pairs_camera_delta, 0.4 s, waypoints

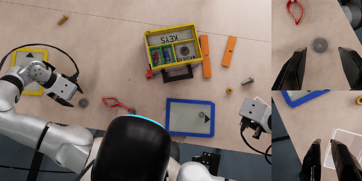R 329 88 819, -24 7 97, 45 -87 18, 15. L -186 24 882, 54 48 69, -53 83 -17, 45. Camera 920, 0 -18 -98

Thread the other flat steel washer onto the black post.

R: position x=+0 y=+0 z=+0 rotation rx=+0.0 ry=+0.0 rz=-0.1 grip=+1 | L: position x=+9 y=+11 z=+33 rotation rx=+0.2 ry=-0.3 rz=+0.0 grip=+1
